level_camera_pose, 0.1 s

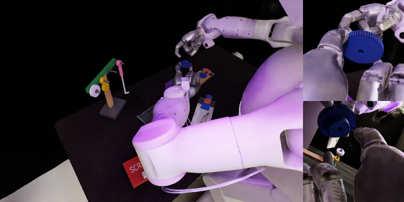R 161 474 708, -19 41 -89, 84 -40 -36, 47, tips -61 -66 200, -55 -119 199, -28 -77 100, -9 -79 93, 10 -87 83. L 157 490 650, 7 -54 84, 84 49 24, 59, tips -57 63 199, -57 135 200, -23 75 103, -3 77 97, 16 85 87. Camera 703, 0 75 66, 100 1 0
R540619427481541411584460464047t500500500i500500500m500500500r500500500l500500500 L539622413507446584584549524059t500500500i500500500m500500500r500500500l500500500

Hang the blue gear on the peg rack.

R540618428481541411584461463050 L539622413507446584584549524017
